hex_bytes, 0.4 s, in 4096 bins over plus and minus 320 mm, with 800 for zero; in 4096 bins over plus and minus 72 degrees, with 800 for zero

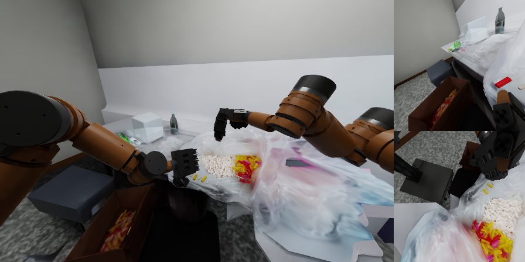R 109 263 569, -32 95 -5, -39 -18 -90, 73, tips -94 -69 153, -121 -146 155, -95 -163 153, -37 -90 42, -19 -109 34. L -100 498 622, -59 65 48, 43 -25 87, 61, tips -95 72 151, -110 135 156, -86 152 152, -37 90 42, -19 109 34. Base. Camera 570, 0 38 93, 100 0 0

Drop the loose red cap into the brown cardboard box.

8008008008008008008458008008008008008008008008008008008008008008007EF85E9817E37EF81D99E800800800800800800800800800800800800800800800800800800
